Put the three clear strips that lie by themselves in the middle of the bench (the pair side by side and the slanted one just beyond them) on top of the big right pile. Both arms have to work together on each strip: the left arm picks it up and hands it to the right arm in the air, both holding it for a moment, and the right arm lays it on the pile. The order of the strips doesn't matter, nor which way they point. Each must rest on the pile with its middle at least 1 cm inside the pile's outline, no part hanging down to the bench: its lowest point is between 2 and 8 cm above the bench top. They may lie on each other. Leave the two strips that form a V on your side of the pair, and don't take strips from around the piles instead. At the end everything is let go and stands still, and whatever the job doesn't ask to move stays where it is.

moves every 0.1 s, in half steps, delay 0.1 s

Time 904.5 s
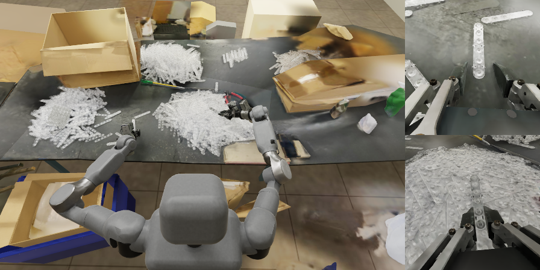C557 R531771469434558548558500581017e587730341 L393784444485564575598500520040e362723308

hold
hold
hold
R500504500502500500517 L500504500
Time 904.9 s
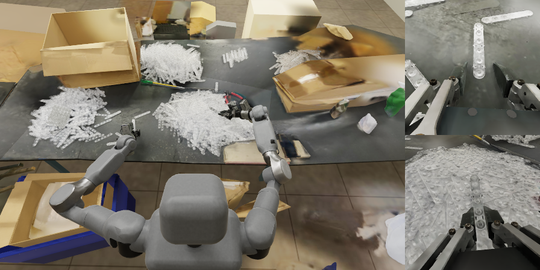C557 R531771469434558548559500581017e587730341 L393784444484564575598500520040e362723308

R500502500502500500517 L500506500
R498502498500500500514 L500506500500500500466
R502502498500500500505 L500504500500500500466
L502504498498500500476
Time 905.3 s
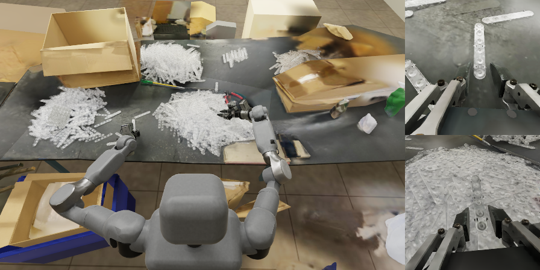C557 R530771469434557548558499581032e587730341 L392784444484564575598500521024e362723308

L502502500498500500490
L502502500500500500490
L502502500500500500490
R504484499 L502486498
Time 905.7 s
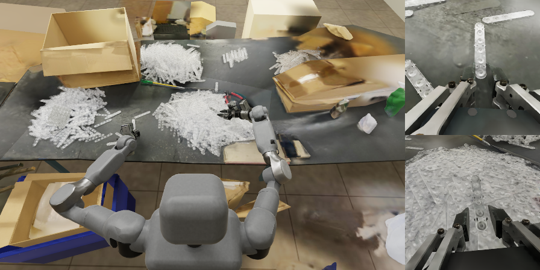C557 R531771469434557548558499581033e587730341 L392784444484564575598500521017e362723308

R507468497 L502470498
R492440487504494499500 L513446494503512505490
R475416480510488500500 L524430492506522511490
R433430465520474499510 L535440481509534518490
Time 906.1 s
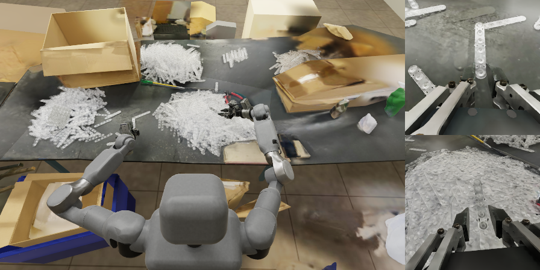C557 R530765466433557547557498582033e589729340 L393777443486563576599503516017e361720306

R400454452527462498510 L548456477511542520490
R381472443527456498508 L547470469509542522490
R382478441527458496500 L549468469509542522490
R382476441529458496500 L549466469511542522490
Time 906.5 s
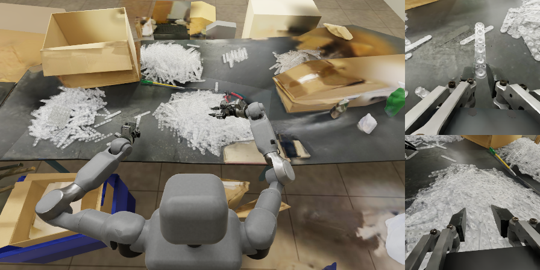C557 R512755457423550539534481592042e589729340 L402768438500555583597518487017e357714298

R382476441529458498500 L547466471511542522490
R381476443527458498500 L547466471511542522490
R382474441529458496500 L545464473511542522490
R381470443529458496500 L545464473509542522490
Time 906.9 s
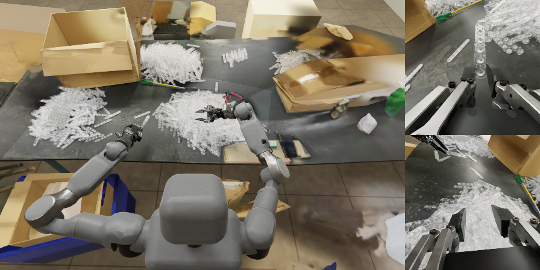C557 R489751446414545524505461592043e584730343 L412761432518550585584536460017e354708291

R384470441529458496500 L542464474511540520490
R383470443529458496500 L542462474513540520490
R385470446529458496500e430482534 L543466472511540522490
R393480457523466497500 L540466476509538520490
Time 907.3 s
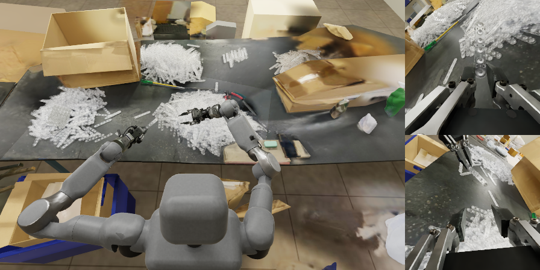C557 R466745434411544507477443579043e573728348 L421754427536548580561552441017e353705287

R402490466516476500500 L536466479509534518490
R424510482508488499500 L523472485508526513490
R438520492 L516476490506520511490
R454520497e476488508 L509484495505512507490
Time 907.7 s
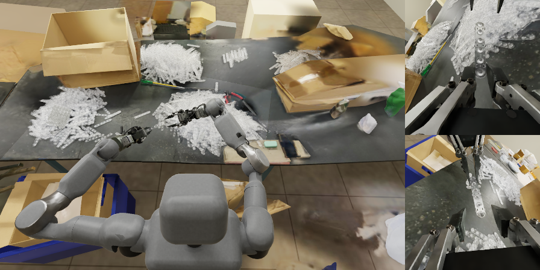C557 R448745428411545498466436569043e562727352 L428749422549549572539562432017e353704286

R464516496e483486507 L504488501504506503490
R480512499 L500494500
R486502500 L498496502
R492498501 L500496502
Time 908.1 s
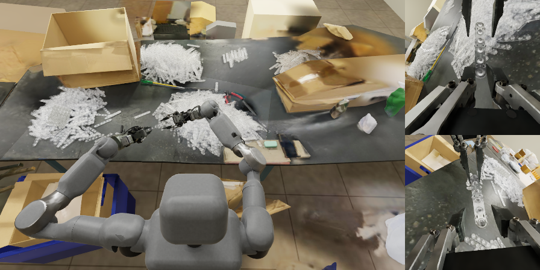C557 R442749428411545498466436569043e559726353 L429748421551549571535564431017e353703286

R494498501 L500496502
R496496499 L500496502
R498496500 L500496502
R498496500 L498496502
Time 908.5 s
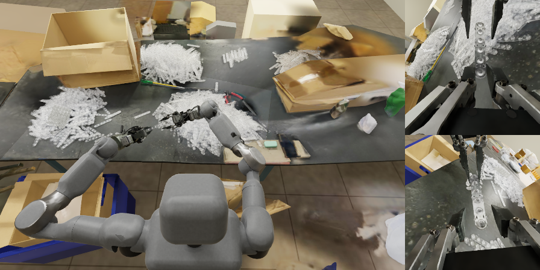C557 R442749428411545498466436569043e558726353 L429748421551549571534564431017e353703286

R498496500
R498496500
R498496500
hold
hold
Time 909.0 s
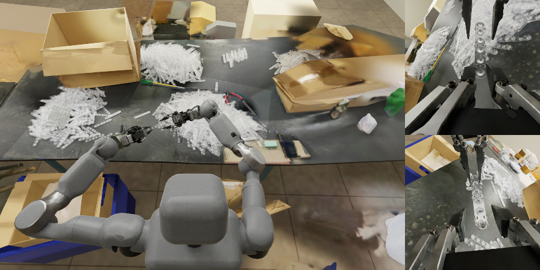C557 R442748428411545498466436569043e558726353 L429748421551549571534564431017e353703286

hold
hold
R498500500500500500464
R498500500500500500464
R500500500500500500475
